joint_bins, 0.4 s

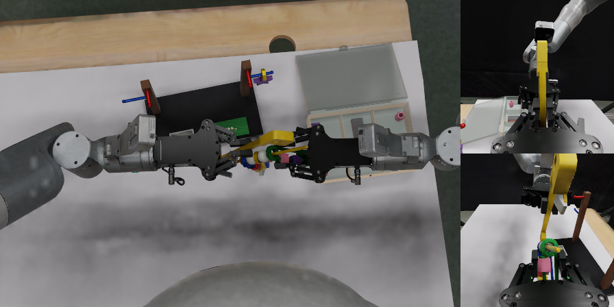R joints 46 60 -96 -87 55 -40 41, 315 -89 177, 8 99 -12, 100 -7 5, 26. L joints -56 41 108 -80 -74 -44 -47, 321 -27 226, -6 -99 12, -100 7 5, 8. Camera 133 11 1190, 19 -2 -98, -8 -100 0

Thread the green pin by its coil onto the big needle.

128 128 128 128 128 128 127 152 128 128 128 128 128 128 128 0
